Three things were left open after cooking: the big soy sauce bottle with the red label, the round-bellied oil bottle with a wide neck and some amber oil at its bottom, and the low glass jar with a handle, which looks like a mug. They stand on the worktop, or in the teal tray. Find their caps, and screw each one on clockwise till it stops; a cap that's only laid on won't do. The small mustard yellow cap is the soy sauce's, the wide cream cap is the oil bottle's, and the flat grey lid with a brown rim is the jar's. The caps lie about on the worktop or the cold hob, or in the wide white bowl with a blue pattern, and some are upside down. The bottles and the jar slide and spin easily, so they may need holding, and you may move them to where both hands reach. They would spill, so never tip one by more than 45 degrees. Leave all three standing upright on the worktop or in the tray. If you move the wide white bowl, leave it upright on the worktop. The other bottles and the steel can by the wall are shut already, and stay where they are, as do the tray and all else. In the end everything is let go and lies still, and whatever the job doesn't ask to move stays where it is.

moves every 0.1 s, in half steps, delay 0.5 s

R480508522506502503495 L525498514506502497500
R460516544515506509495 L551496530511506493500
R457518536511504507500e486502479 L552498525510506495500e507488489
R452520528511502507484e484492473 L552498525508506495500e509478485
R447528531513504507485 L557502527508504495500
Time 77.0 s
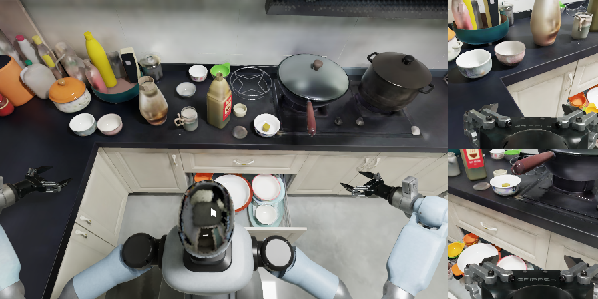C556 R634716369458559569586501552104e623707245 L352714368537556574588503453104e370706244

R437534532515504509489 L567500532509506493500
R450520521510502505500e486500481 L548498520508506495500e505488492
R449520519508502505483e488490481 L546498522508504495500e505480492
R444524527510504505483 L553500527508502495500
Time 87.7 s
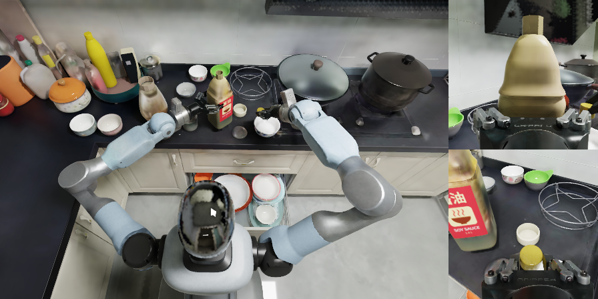C556 R547702444461567563585500553035e598632311 L506689452580506560560499420087e378699349

R462448503502478500490 L490462475505524493490
R458444504502478500490 L490470481507522493490
R456444502502476500490 L491478485505522493490
R456446504502478500490e454488530 L493484487504522496490
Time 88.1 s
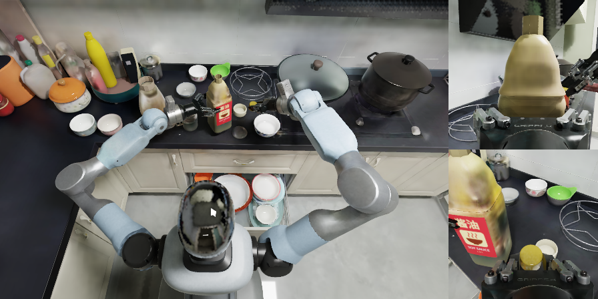C556 R535691442449565556574500567035e594630312 L505689445590505544544498410087e376700347

R456448504500480498490e449486531 L494490497506514495490
R456450502500480496490 L492492503506508495490
R454448502502480498490 L494498501504506498490
R452450498502482498490 L496500500504504498490
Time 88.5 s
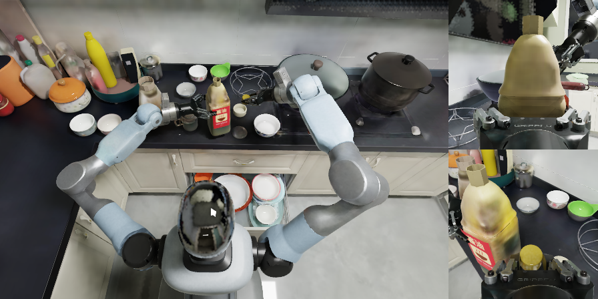C556 R526681442440565546561500579035e588629318 L505689439596504526526498403087e377700349

R449450496500482496490 L498500500504502500490
R449454496500484496490e453500534 L498500500
R470470503502492498490 L498488498504500498490
R474478498500492498490 L498486498
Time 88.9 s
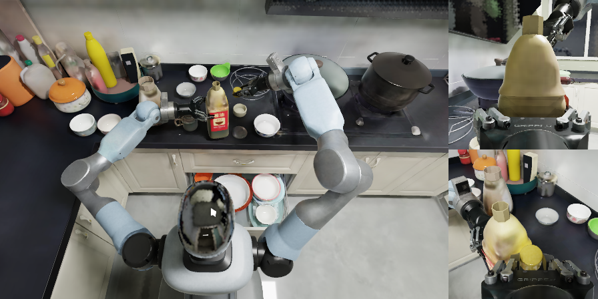C556 R516671441434566536548500588035e579627324 L504694438598506518518498402086e379701351

R469482495498490496490 L500490498502500500490
R468482497500490496490 L498494498
R476484498502492498490 L498498498
R484486499500494498490 L498500498
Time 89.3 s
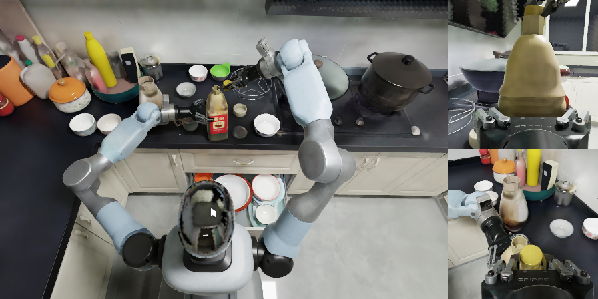C556 R506662440432568528538500593035e571627331 L504699438598508517517499402086e380701351

R486490497500494498490e498510518 L498502498
R490492499e505510514 L498504500502500502490
R492496497500496500490
R494504499
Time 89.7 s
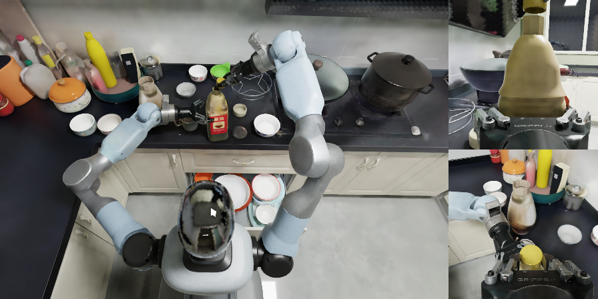C556 R500659439432569523532500595035e567628334 L504699438598508517517499401086e380701351

R492510501500496498490 L496502500
R492510499 L496502500
R494510499500496498490
R496506498 L496502500
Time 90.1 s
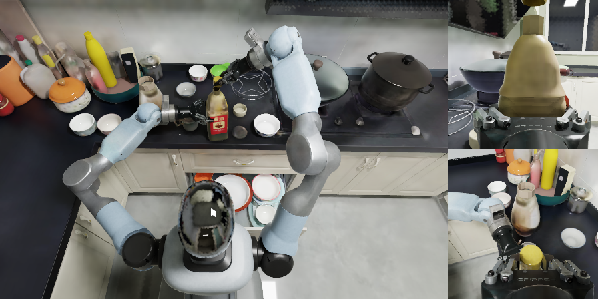C556 R498658438432570521529500596035e566629337 L504699438598508517517500401086e380702351

R498504498 L496502500
Re507506505
Re507506505
hold
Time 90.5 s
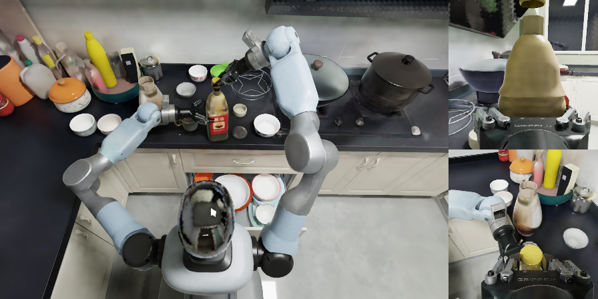C556 R497659438432571519527500596035e566630338 L504699438598508517517500401086e380701351

hold
hold
R504504502
R506508501
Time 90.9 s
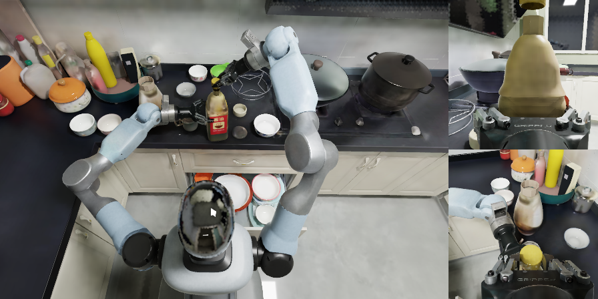C556 R496660438432571519526499597035e566630338 L504699438598508517517500401086e379701351

R504516500
R502522498
R500522496
R498520496
R500522500
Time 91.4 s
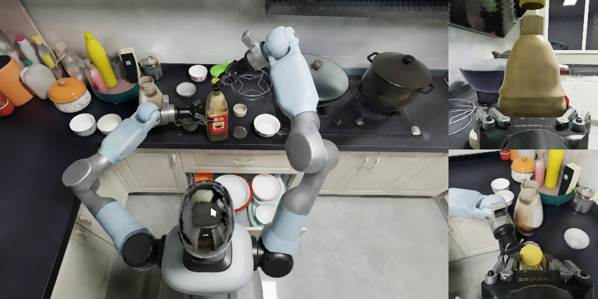C556 R497660438432571519526499596035e567630338 L504699438598508517517500401086e379701351

R502522500
R502520500
R502518500500500498490
R502512500
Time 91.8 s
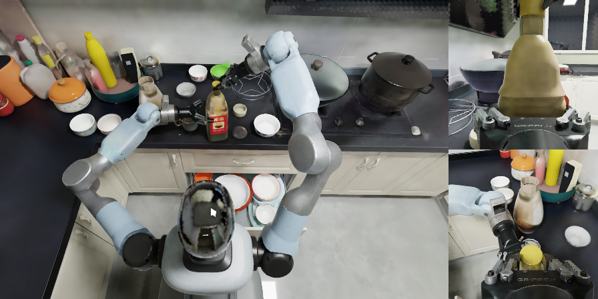C556 R497665438432571519526500596035e569630338 L504699438598508517517500401086e379701351

R502512500500504498490e514502497 L500500502500484500490
R502512500498508498490e515500493 L499500506500468500490
R497512492496506498490 L500500500500464500490
R499512494498508498490 L502500500500462498490
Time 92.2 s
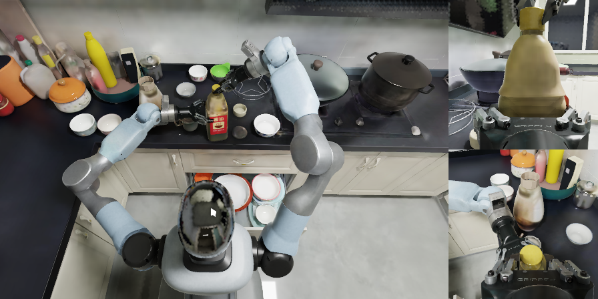C556 R497668438432571519526499597035e570630337 L504699438598508517517500401086e378701350

R499512494498508498490 L500500500500462498490
R499512492496506498490 L500500498498462500490
R499512492496506498490 L500500498498462500490
R501512492496508500490 L500500498500464500490
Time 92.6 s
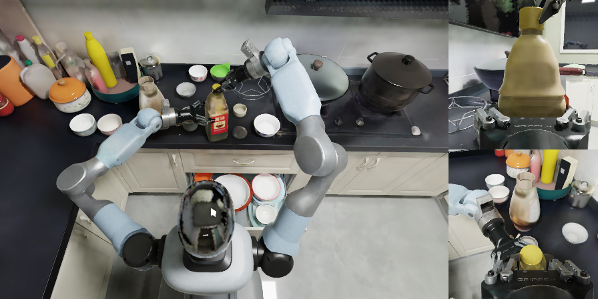C556 R497668439433571523531498595035e572630336 L503699439593509535535500406086e375702345

R501512492496508500490e486484479 L500500498500464498490
R501512494498506498490e480482480 L500500498498464498490
R501514494498508496490 L500500498498464498490
R501512494496508498490 L500500500500462500490
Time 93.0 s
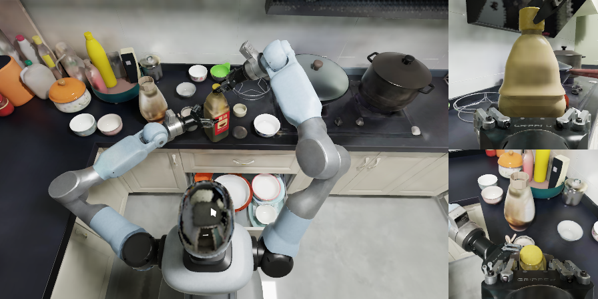C556 R497668439435571527537498593035e572629333 L503699440579508561561500421086e372702341

R501512494498508498490 L500500500500462500490
R501512494498508498490 L500500500498464498490
R501514494496508498490e480486482 L500500500498464498490
R503514494496508498490e476486482 L500500500498464498490
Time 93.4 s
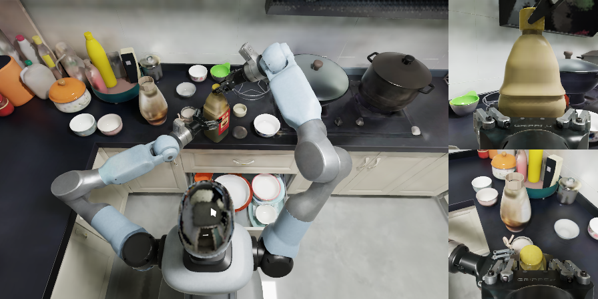C556 R497668439436570531542499591035e571626329 L501699441559508580581500441086e375702345

R503514494498508496490 L500500500498464500490
R504514496498508498490 L500500502500462500490
R502512496498504498530 L502500502500478500490
R502510496498500498530 L504500502
